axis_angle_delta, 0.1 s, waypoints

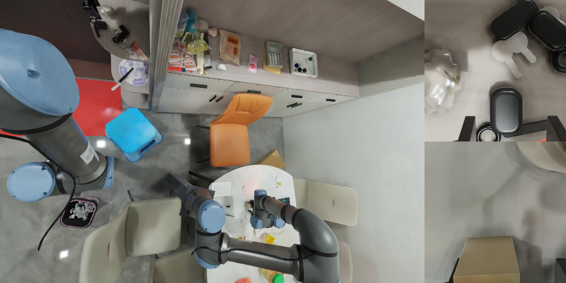R 8 -793 -216, -1 0 -100, -94 -35 0, 61. L 667 391 125, 7 -15 -99, -91 -42 0, 50. Camera 175 28 878, 18 -33 -93, 28 -89 37

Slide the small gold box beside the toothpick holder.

right position: -3.6 -1.3 -0.1; rotation: -0.22 -0.08 0.97 0.7; gripper: 6.0
left position: 0.0 0.0 0.0; rotation: -0.86 -0.48 -0.14 0.7; gripper: 5.0
